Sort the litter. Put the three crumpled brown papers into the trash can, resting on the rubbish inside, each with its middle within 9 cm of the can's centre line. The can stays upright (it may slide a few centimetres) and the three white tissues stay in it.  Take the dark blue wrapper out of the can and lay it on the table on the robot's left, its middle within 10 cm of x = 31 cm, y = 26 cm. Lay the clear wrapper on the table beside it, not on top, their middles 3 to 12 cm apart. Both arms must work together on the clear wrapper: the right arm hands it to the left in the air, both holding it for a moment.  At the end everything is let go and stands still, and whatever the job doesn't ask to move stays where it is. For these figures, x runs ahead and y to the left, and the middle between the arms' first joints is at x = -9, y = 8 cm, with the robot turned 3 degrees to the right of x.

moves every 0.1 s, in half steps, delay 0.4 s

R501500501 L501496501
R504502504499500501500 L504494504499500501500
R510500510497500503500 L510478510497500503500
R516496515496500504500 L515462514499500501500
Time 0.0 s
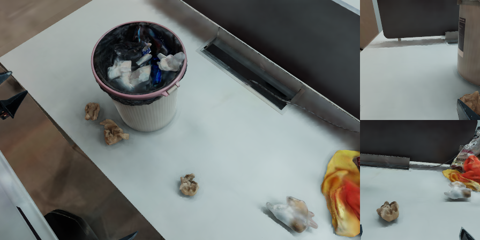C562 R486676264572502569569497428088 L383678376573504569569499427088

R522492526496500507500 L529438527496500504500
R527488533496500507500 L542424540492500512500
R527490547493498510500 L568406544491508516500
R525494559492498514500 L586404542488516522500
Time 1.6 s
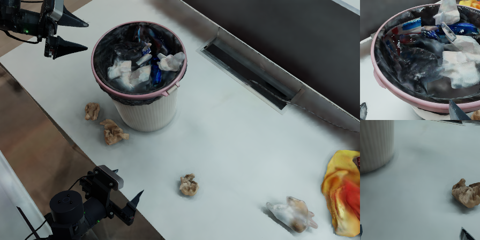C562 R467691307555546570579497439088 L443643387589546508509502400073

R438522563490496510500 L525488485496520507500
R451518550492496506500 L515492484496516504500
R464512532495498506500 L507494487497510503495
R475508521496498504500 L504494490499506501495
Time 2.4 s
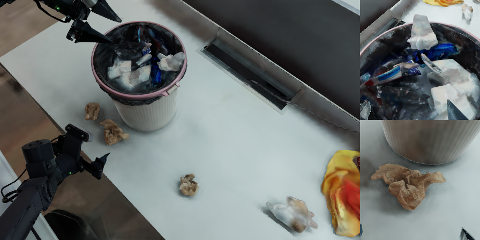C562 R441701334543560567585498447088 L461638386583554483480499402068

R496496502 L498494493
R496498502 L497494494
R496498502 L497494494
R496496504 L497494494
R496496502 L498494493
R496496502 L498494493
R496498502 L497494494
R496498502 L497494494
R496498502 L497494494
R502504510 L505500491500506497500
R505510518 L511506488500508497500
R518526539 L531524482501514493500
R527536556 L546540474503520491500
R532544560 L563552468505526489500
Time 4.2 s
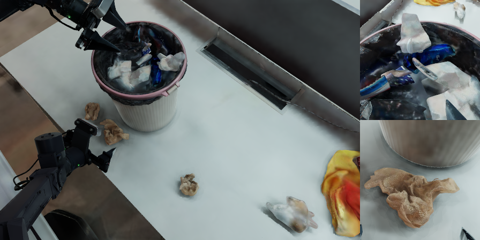C562 R445711343543562565584498446088 L469646382581552473469500405067

R502496510503498500460 L546510474504510490500
R499494504503498500460 L532502481503506494460
R499494504503498500475 L524502489500502497460
R499496504501498499495 L510502495500500500460
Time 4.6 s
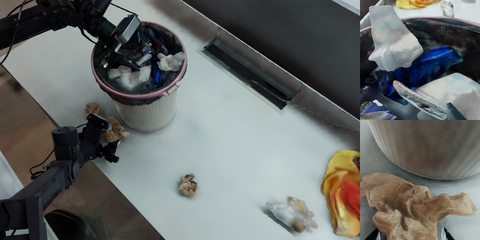C562 R448715349543562566585499447048 L481658376580548463456504410067

R500496503 L503500500500498503468
R497488500 L499500501500498503480
R494480497 L499500499499498501483
R487458491 L499500499500498500483
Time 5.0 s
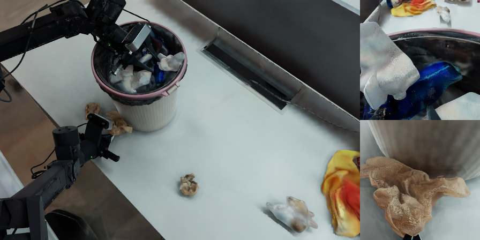C562 R448715349542562567585499447000 L487659373580545460452508412027

R482438484 L497500500499498501483
R486416471504498498500
R494404459504496498500
R510388452508490497500 L492492500
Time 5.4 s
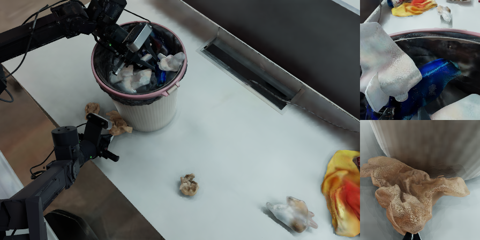C562 R448714349542562567585498448000 L488659373580545461453508412019

R519380447511484494500 L486486503
R530376454511480494500 L472472507
R534376461511478494500 L462458511501496501490
R539378470510476493500 L448444517503490497490
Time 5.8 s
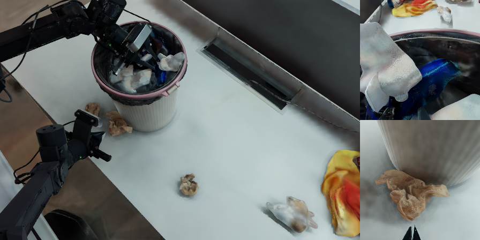C562 R446698343540559570587500450000 L488659373581545461453508412019

R540380477510476493500 L443440517503484497490
R541386486510476493500 L433430525503476494490
R536394490510478493500 L423424529503472494490
R528416496508480494500 L430428531503474494490
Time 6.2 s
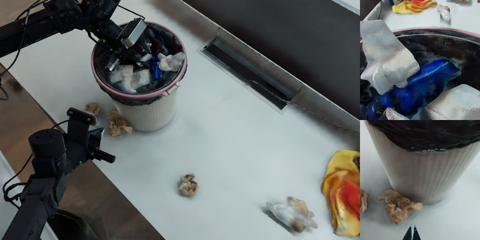C562 R452673335534552579592502460000 L482656374580547462455505411019

R523432496507484496500 L443440526501478496490
R513452498504488498500 L462464517500486497490
R507466498504492498500 L475478509500490500490
R500480500501494499500 L486486503
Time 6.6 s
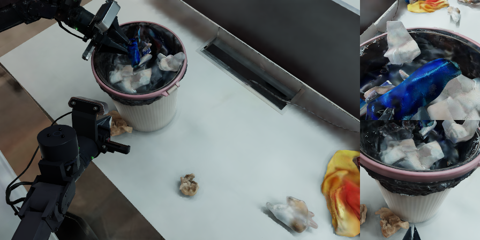C562 R462650332525544586596500472000 L467642380586546477470507405019

R497488500 L493492502
R496490502 L496492502
R497494500 L496492502
R497492500 L497492500
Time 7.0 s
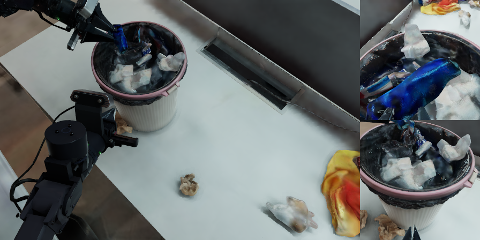C562 R465645332522543588597500476000 L462638382587546483477507403018

R497492500 L497492500
R497492500 L497492500
R499492501 L497492500
R496492502 L497492500
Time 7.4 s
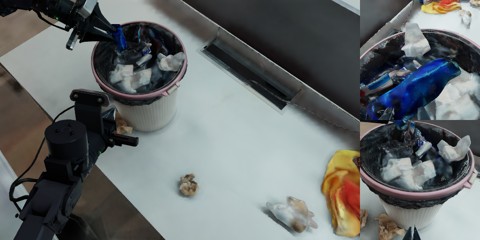C562 R465644332521543588597500476000 L462638382587547483477507403018

R499492501 L497492500
R499494501 L497492500
R499494501 L500494500
R499494501 L500496500
R499494501
R499494501
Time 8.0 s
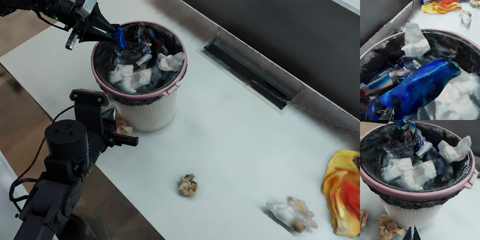C562 R464644332521543588597500477000 L461638382587546483478507403018

R497494500
R499494501
hold
hold
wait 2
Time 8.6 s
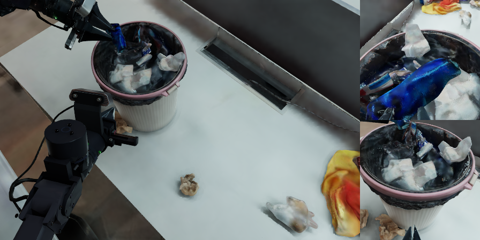C562 R464644332521543588597500477000 L461638382587546483478507403018

R504506496500502500540 L494500503500498500490
R510516490499502501540 L487502505500496500490
R523536478494508503540 L471502511501488499490
R533550471493512504540 L457502517501480499490
R548572457489518506540 L430506528500468497490
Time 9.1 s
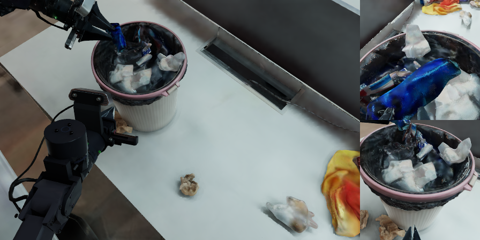C562 R464643332521542588597500477006 L461637382587546484478507403018

R561588447488522507527 L408512537500458497490
R569598441486524509511 L394532543501452499490
R572602438486526509500 L392548545501450499490
R570604437486524509500 L405578540501456499490
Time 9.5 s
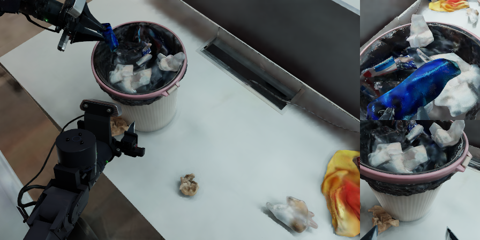C562 R469652328524547585596500473069 L454639383588546492487507401018

R570606437485524508500 L419596537501462499490
R567602443486524506500 L442612530501472499490
R563600444486522506500 L454616526503476497490
R554580454489518506500 L470620521504478496490
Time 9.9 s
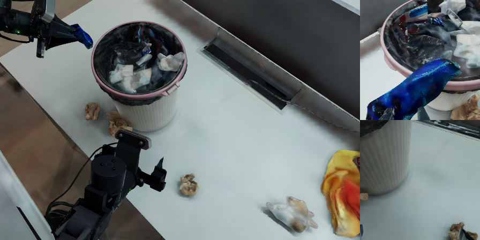C562 R484675313535559572590501455087 L430649391586547522521508402018

R543564463490514505500 L478620518504478496490
R526542478494508503500 L491620516504478496490
R517530485496506502500 L499622513504478496490
R508514494 L505608510504480496490
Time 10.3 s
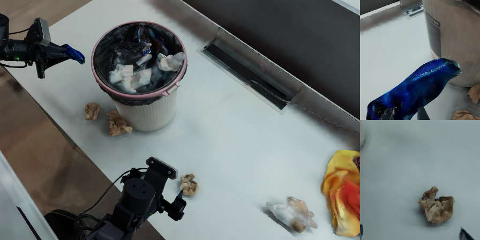C562 R495692303542567561583500444087 L420671394581548534535508407018

R504508496 L506594508504482496490
R501504496 L507572510505486494490
R500504497 L504558507504492496490
R500506497 L504536507504496496490
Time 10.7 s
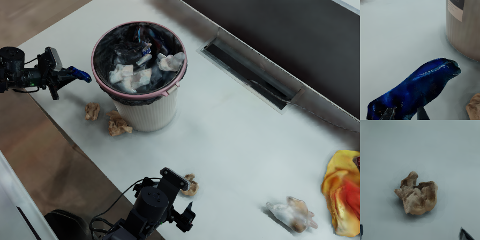C562 R500699299544570556579500439087 L416700395574548546548508413017

R500506497 L502524504
R500504497 L501512501501500499540
R500504497 L500510500500500500540
R498504496 L500508500500500500540
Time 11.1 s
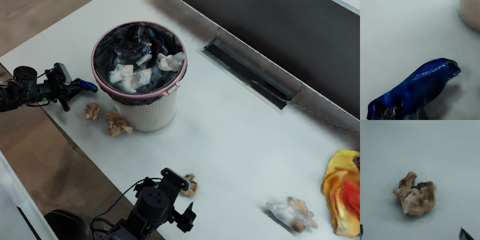C562 R501699299544570556579500439087 L417712395572547551553509416017

R498504496 L499508499499500501521
R500504497 L497500497499500501507
R500504497 L494492495
R498504496 L487474491
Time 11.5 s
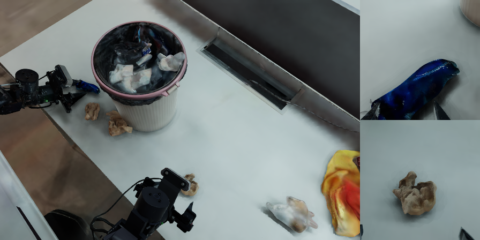C562 R501699299544570556579500439087 L417714396573545551554509416053

R500504497 L481462485
R500504497 L482456472495502509500
R498504496 L483458460491504513500
R498504496 L494466442484508518500
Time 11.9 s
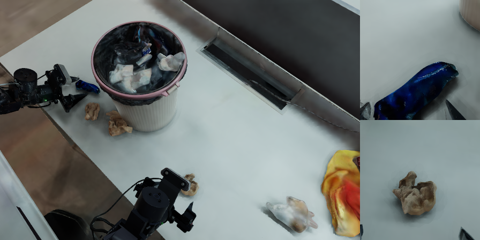C562 R501699299544570556579500439087 L417711395573544552554509416066

R500504497 L499472434481508520500
R500504497 L503494418477510525509
R498504496 L504512411475512529509
R498504496 L502530416475512529514
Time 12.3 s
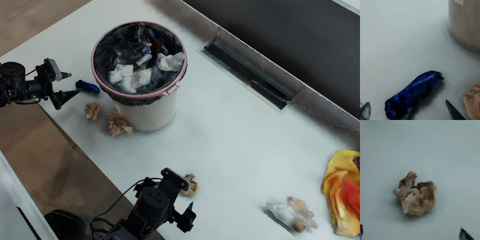C562 R501699299544570556579500439087 L415699390574546549552509415066

R500504497 L501532429480508525511
R500504497 L500528453486504517509
R498504496 L499520472492502512500
R498504496 L498514490496500507500
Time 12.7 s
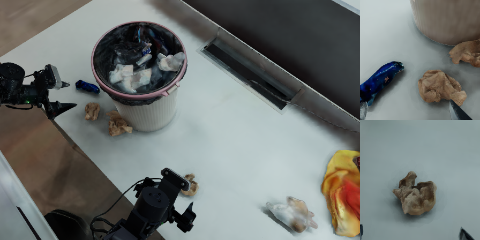C562 R501699299544570556579500439087 L417696372570563534542503409079

R500504497 L500508497
R500504497 L500506500
R498504496 L499504501
R500504497 L499504501
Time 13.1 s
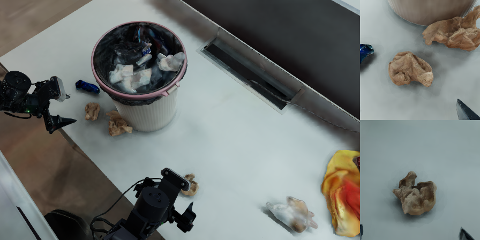C562 R501699299544570556579500439087 L417700365566570528539500408088

R500504497 L500504500
R498504496 L500504500
R498504496 L499504501
R500504497 L499504501
R500504497 L500504500
R498504496 L500504500
R498504496 L500504500
R500504497 L500504500
R503512503 L503510503
R509522508 L507516504
R521542522 L520524511
R529554536 L532532516
R535556541 L543542521
R537552545 L550546525
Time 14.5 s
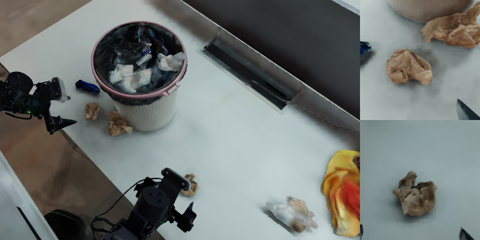C562 R501702300543571556579500439087 L417702365564571527539500408088

R529536536503500497460 L549540524
R521522522503500497460 L545532520
R510508510503500497460 L533520514501500496460
R503502503501500499460 L522514509501500499460
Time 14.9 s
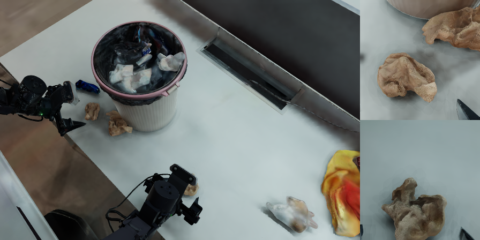C562 R506712306543572555579500439087 L423709368563572527540500408088

R501502499500500500460 L510506507501500499460
R500502497500500500460 L501504501500500500460
R500502497500500500460 L497504500500500503460
L497506500500500503460
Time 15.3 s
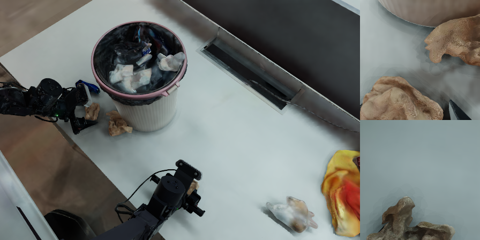C562 R509716310544570556579499439045 L430716371564571528540500408064

R499494499 L497506500500500503460
R499484499 L497504500
R499456499 L494494500
R496434502 L494484500
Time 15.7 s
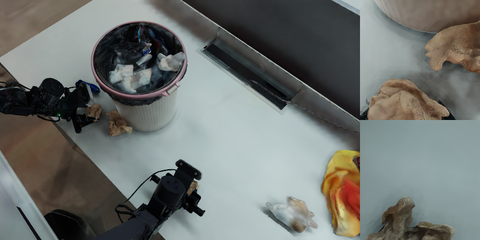C562 R509715310544570556579499439045 L431716371565571528540500408053

R478412509501496501490 L493454502
R458404513501490501490 L493430502501500499490
R438394522503484500490 L490400502503500494490
R427392528503482500490 L487386502503500494490
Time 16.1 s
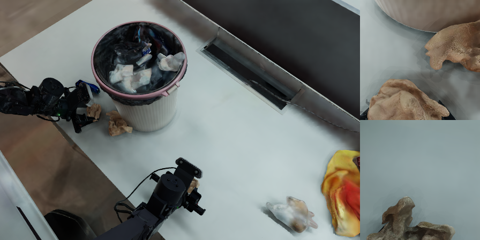C562 R509710310544570557579499439045 L431715371564571528540500408053

R420394532503480500490 L486368503505498491490
R422394531501480499490 L486364503505498491490
R425396528501480499490 L486368503505498491490
R425394528501482499490 L486374503505498491490
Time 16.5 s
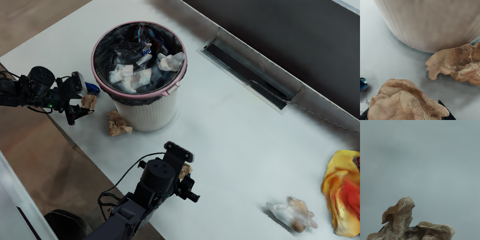C562 R500686316539567563585500447045 L430695372568567530540500408053

R432400526501484499490 L487400505504498493490
R436406525501484499490 L489418506503498494490
R448428517499488499490 L492450503
R458448513499490499490 L494468500501498499490
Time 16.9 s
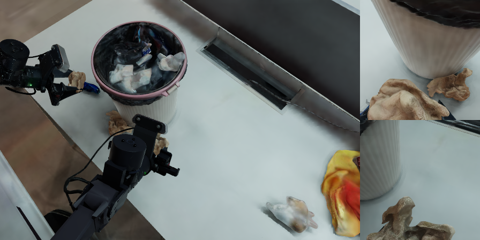C562 R486666324532564570591501459045 L429670373573560533541500409053

R475472506496494499490 L496488499
R485482505 L497496500
R496496502 L499496501
R500504497 L499496501
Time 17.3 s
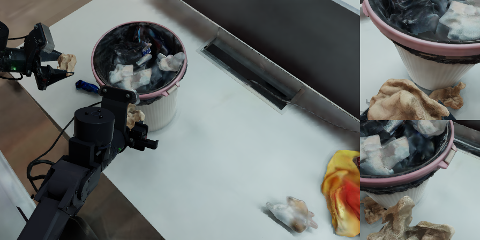C562 R474647330524560576595501470045 L428655374575556535542500409053

R503506497
R504504498 L500496500
R504504498
R504504498
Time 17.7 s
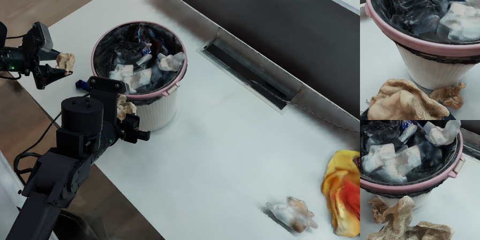C562 R471643331522561576596500472045 L428655373575556535543500409053

R504504498 L500496503
R504504498
R501504499
R501504499
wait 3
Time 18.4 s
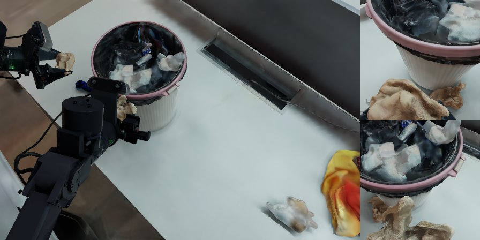C562 R471643331522561576596500472045 L428654373575556535543500409053

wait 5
R502498510
R502498521501498501490
R502494548
R502490571503496500490
R503492593500494500490
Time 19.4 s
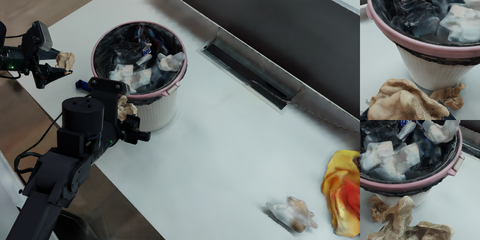C562 R471644331523562575596499472045 L428654374575556535543500410053

R505494606
R505516597496494502490
R505538582493496502490
R509550561490498502490
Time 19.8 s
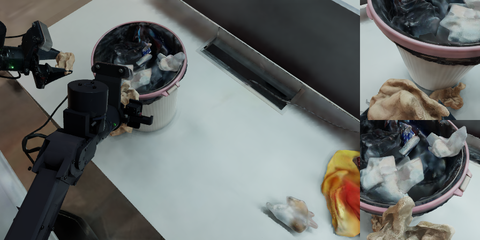C562 R473643344522561576596500473045 L428654374575556535543500410053

R506554547490498502490
R504538528493498502490
R502524518
R500508508500498500526
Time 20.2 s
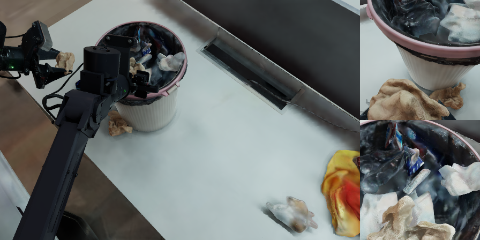C562 R474648360520564575597500475045 L428654374575556535543500410053

R500500503503498500526
R500498503503498500522
hold
hold
